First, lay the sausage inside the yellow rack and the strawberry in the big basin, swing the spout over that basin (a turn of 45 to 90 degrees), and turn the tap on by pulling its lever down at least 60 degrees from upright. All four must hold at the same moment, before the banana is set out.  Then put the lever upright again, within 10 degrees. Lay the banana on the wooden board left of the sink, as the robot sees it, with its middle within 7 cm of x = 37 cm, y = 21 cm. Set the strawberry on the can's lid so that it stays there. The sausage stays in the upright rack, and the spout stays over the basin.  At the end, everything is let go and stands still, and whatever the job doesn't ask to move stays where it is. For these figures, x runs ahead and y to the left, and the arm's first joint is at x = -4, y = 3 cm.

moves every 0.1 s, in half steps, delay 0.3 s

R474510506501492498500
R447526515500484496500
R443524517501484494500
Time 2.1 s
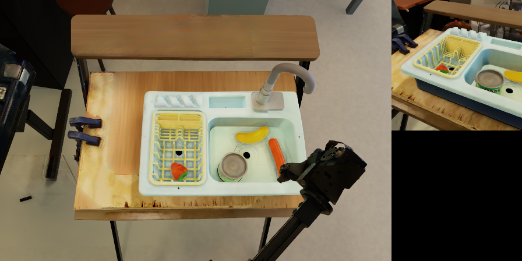C570 R555647274488599501408489538052

R439522524504480493500
R436526522505478491500
R429530523502478492500
R454518518502484492500
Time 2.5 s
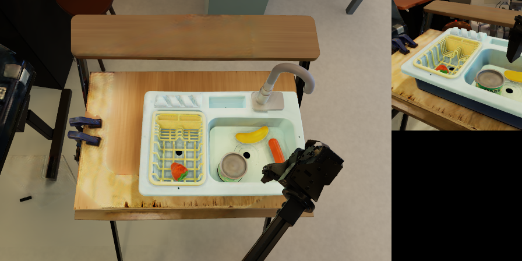C570 R547650275487599499406488532052

R454520518504484493500
R444528520504482493500
R430532521504478493500
R452520517503482495500
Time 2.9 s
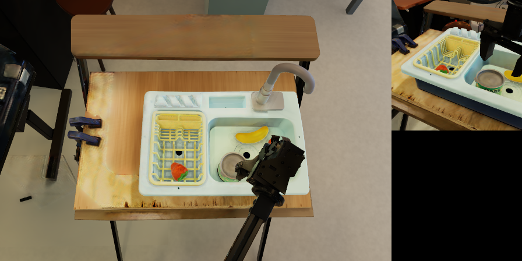C570 R536654278490599499403490522052

R451520515503482495500
R442526519504482493500
R430532521504478493500
R450520516504482493500
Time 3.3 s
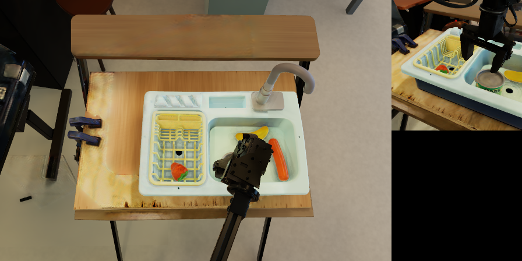C570 R526659281492600498401492512052

R451524515503482495500
R445530518503480495500
R439534517501480494500
R451528515500484496500
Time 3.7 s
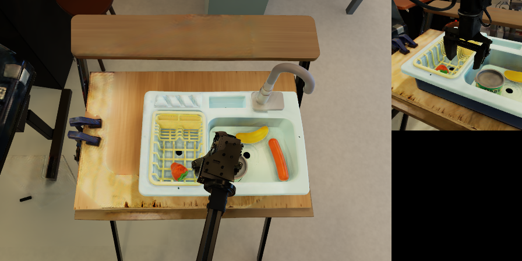C570 R516663283494600498400494502052

R459524512502486496500
R467524512503488495500
R467524510502488496500
R472522510502490496500
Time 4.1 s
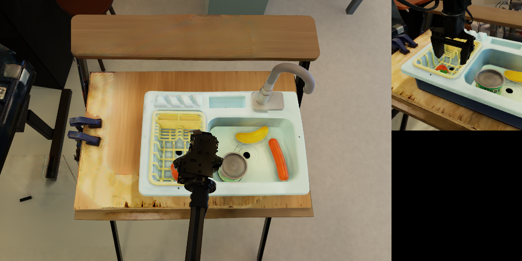C570 R507665285497600499400497493052

R477520508502492496500
R483518507501492498500
R485518508502492496500
R485518508502494496500
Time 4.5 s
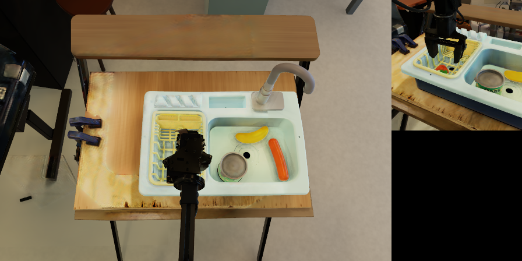C570 R502667287498600500401498488052

R484516509502494496500
R484516509502494496500
R489514508504494497500
R493512508
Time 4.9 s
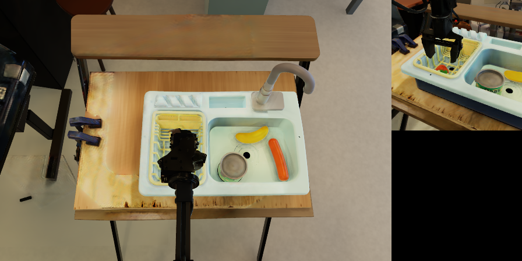C570 R500668287498600500401498485052

R496510507
R497510505
R497510505
R497510505
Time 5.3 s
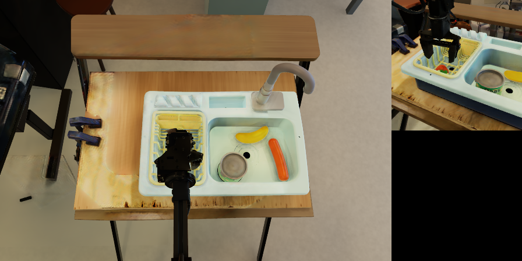C570 R498669288499600500401499484052

R496508503
R497506501
hold
hold
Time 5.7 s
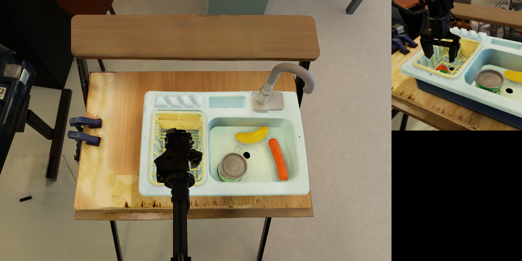C570 R498669288499600501401500483052

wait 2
R501518498
R501532498497500501500
R500528496
R499524497
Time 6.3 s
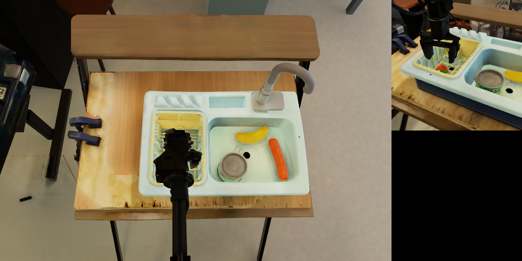C570 R498670289500600502401500483052

R501524498
R501524498
R501518498
R500510500
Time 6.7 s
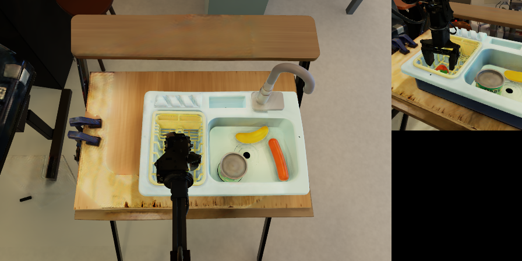C570 R498675288500600501401500483052

R500510500
R500512500
R499516497
R501514498
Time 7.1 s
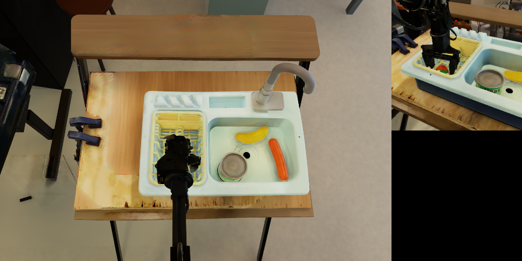C570 R498679288500600500401500483052

R501508498
hold
hold
hold
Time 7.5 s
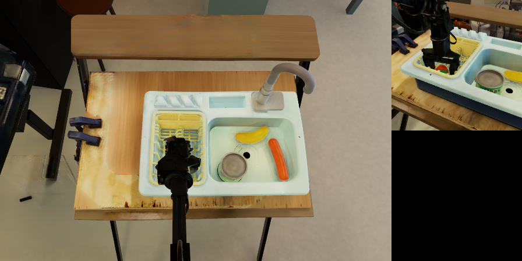C570 R498681288500600500401500483052

R500502500500502500460
R500502500500500500460
R500500500500500500462
R500500500500500500464
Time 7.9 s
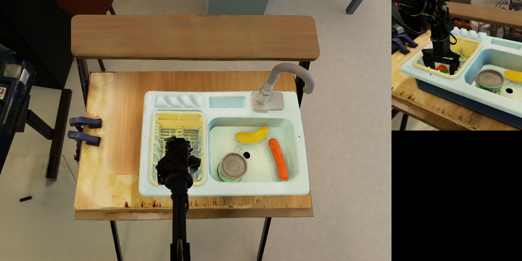C570 R498681288500600500401500483045

R500500500500500500464
R500500500500500500464
hold
hold
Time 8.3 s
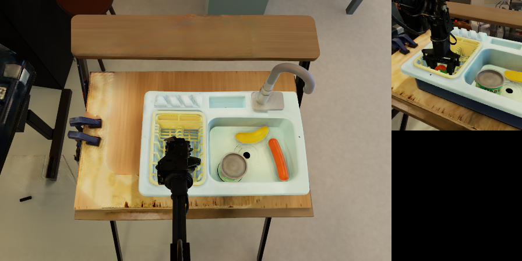C570 R498681288500600500401500483037

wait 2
R501462503
R501424503502502501490
R512404507504514500490
R524396506500524500490
R543426517497532501490
R559458525496536500490
R570482526493536501490
R572496527493534501490
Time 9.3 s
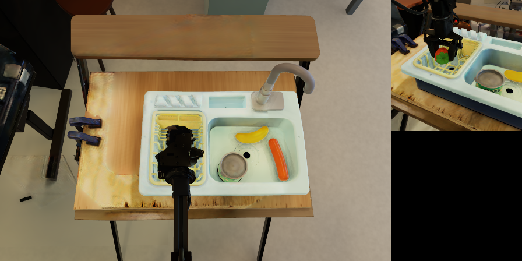C570 R500668291500600503400500492037

R555500516490526501490
R554498518490526501490
R560496523492530502490
R552498517492524502490
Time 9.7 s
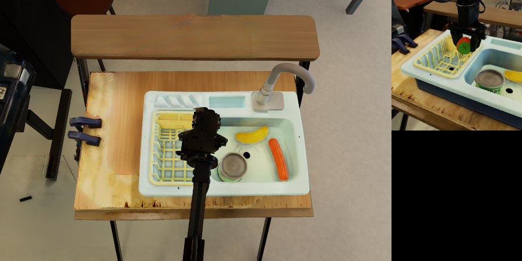C570 R512663299502600506401501514037

R545520513492526502490
R545534517494534503490
R529524509496522503490
R520536501496516503490
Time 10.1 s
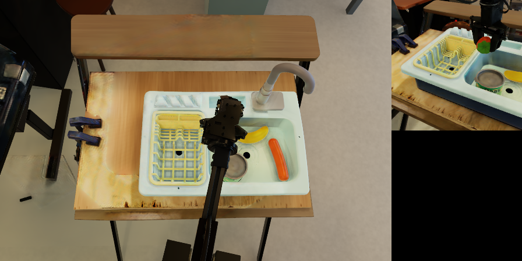C570 R522664304503600505405501530037

R512544499496516503490
R510548503496516503490
R507534499496512503490
R504526500
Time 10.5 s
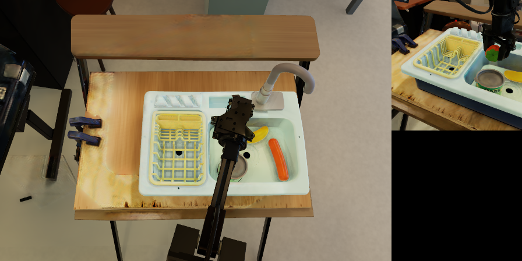C570 R528670306502600502410501544037

R502526501
R499526497
R499522497
R500516500
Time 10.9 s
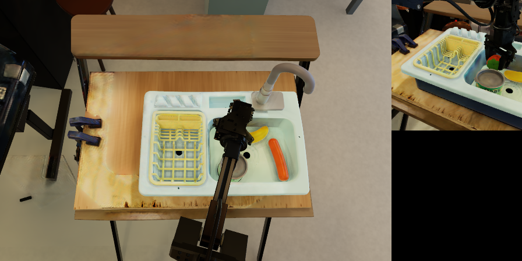C570 R529677306502600500413502549037

R500510500
R500512500
R500514500
R500514500
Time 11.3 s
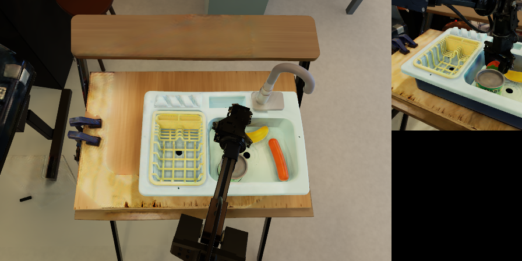C570 R529681306502600500413502549037

R500510500
R500504500
hold
hold
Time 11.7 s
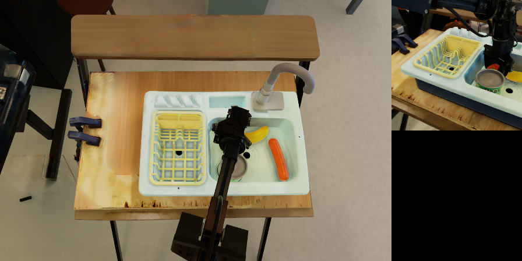C570 R529683306502600500413502549036

hold
hold
hold
R499500502500500500514
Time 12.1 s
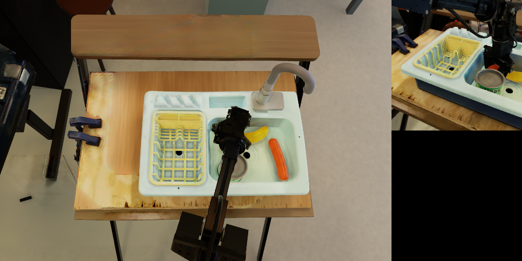C570 R529684306502600500413502550036

R500500500500500500511
R500500500500500500509
hold
hold
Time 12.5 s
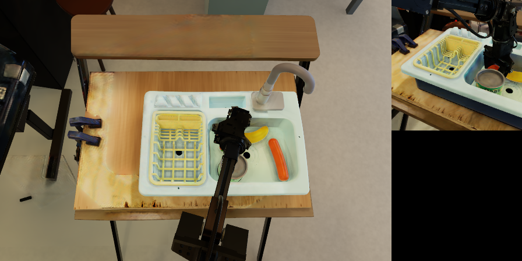C570 R529684306501600500413501550042

hold
R499464502
R498430504503498499500
R499422502502490496500
R497428494497482494500
R517450486494476486500
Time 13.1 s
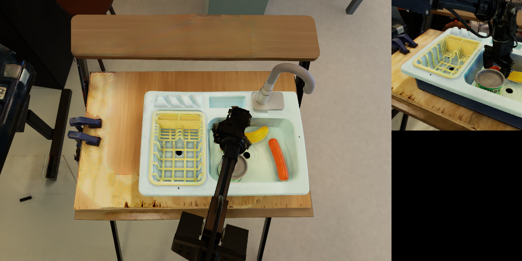C570 R529683307502600501413501550047

R535470480493472480500
R544482478493472480500
R546486477493472480500
R550486479493472478500
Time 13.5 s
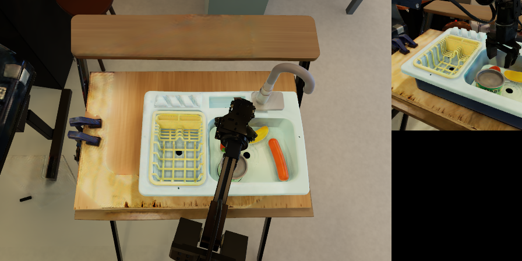C570 R531674308507600503408505539047

R550490479493472478500
R549490485498472478500
R551488486500472479500
R549492485499470477500
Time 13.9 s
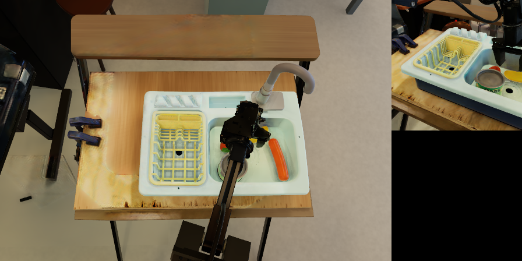C570 R540672304520598500404519518047

R543496487499474477500
R526496489499484486500
R519498494499484488500
R518502496499482486500
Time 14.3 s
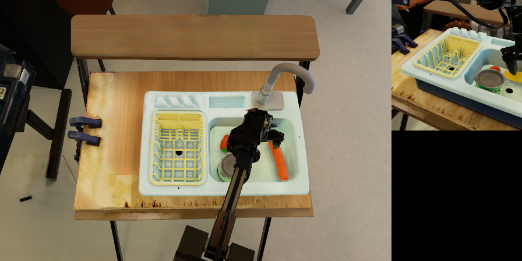C570 R549673302533594505406533498047

R517506493498484487500
R514502494499486490500
R512500495500488491500
R511500497500490491500
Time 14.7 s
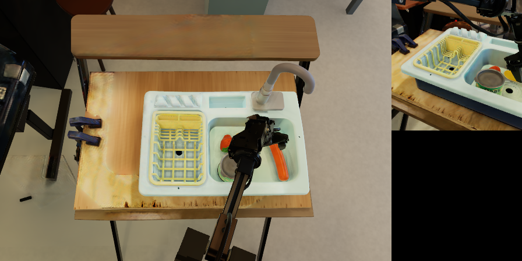C570 R552675301539592508409540487047

R510502499499490490500
R508504498499490490500
R504502497498492495500
R503496499
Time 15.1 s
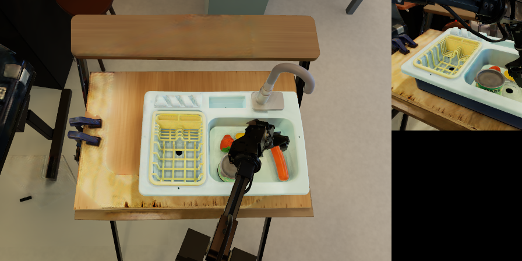C570 R554677300542590510412544481047

R503494499
R503494499
R503494499
R503492499
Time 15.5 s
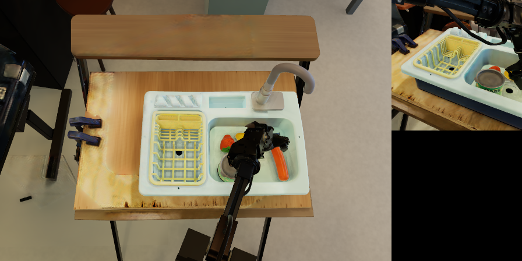C570 R555678300544589511414545478047

R503494499
R502494501
hold
hold
hold
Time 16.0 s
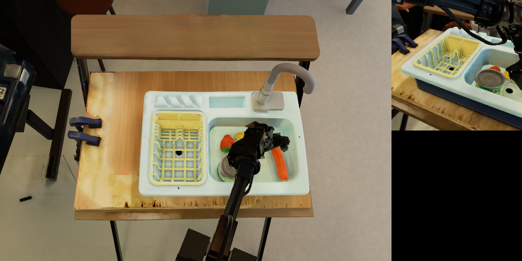C570 R555678300544589511414546477047

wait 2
R506514501500502500489
R510526503500502500489
R510526503500502500494
R510524503
R510526503
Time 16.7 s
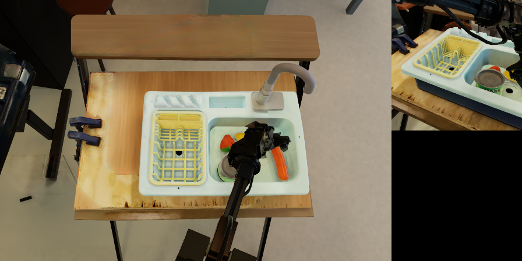C570 R556677300545588512415547477039

R509526505
R509524505
R507522504
R509520505
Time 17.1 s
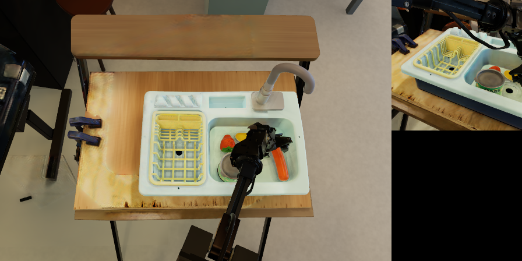C570 R557680300546588512415547478036

R509518505
R506514506
R503508504
R502506505
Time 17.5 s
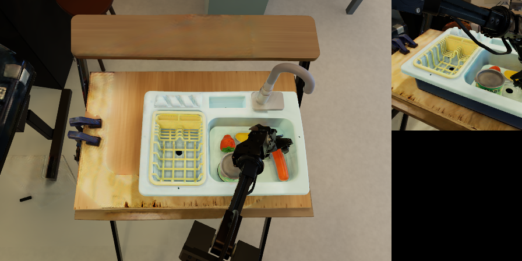C570 R559683300545588511415547477036

R502504505
R502504505
R502506505
R501504503
hold
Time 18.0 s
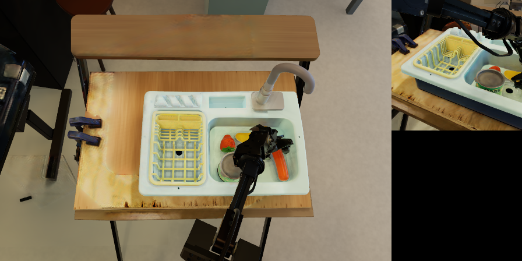C570 R559684301545588511415547477036

hold
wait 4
R500500500502500501464
R500500500502500501464
R500500500500500500479
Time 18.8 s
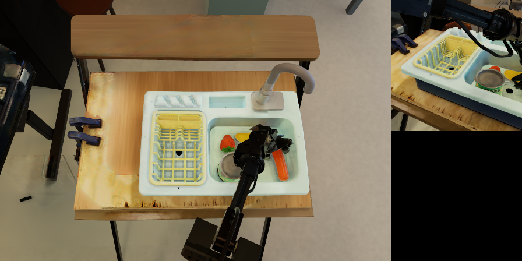C570 R559685301545588511414547478036

R498500499500500500482
R498500499500500500482
R498500499500500500482
hold
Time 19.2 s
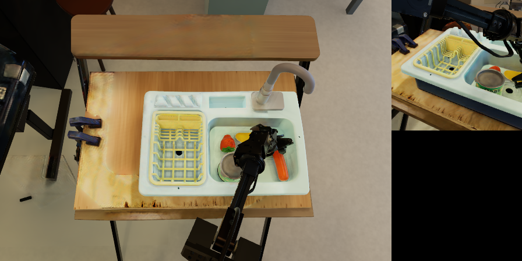C570 R559685301545588512414547478019

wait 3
R497462501
R495426502500498500490
R485408499500510504490
R474396493501524507490
R453424491500530509490
R430450492501534512490
R443476492497518510490
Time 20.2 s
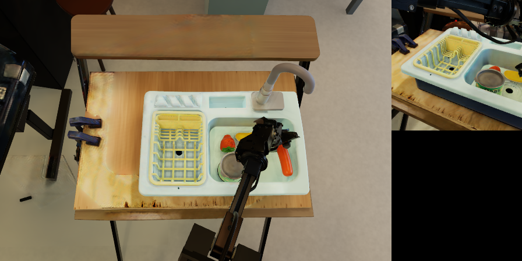C570 R559674302546588512414548481018

R439488492495514509490
R427496483494526511490
R430498483493522510490
R423496486494518511490
